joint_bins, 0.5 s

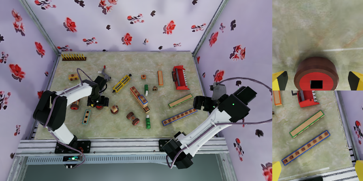R joints -54 58 81 -89 -21 -39, 151 -410 280, 51 -9 -85, -19 -98 0, 93. L joints -26 100 60 -50 1 -23, 260 174 20, -1 -1 -100, -5 -100 1, 77. Camera -121 -44 912, 48 -3 -88, -2 -100 2

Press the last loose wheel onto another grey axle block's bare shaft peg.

128 128 128 128 128 128 255 129 128 128 128 128 129 202
